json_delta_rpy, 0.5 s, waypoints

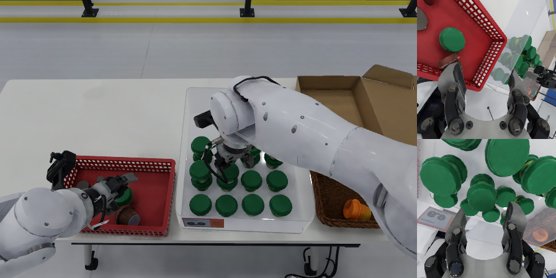R 527 -26 126, 7 4 -100, 49 -87 0, 67. L 445 227 162, 63 -24 -74, 44 -68 59, 76. Camera 153 18 773, 57 2 -82, 1 -100 -2

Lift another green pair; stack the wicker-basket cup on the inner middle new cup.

{"right": {"position": {"x": -3.4, "y": -14.9, "z": 51.2}, "rotation": {"roll": 16.6, "pitch": -1.8, "yaw": -2.6}, "grip": 0.55}, "left": {"position": {"x": -5.5, "y": 13.2, "z": -25.7}, "rotation": {"roll": 17.7, "pitch": -2.1, "yaw": -8.5}}}
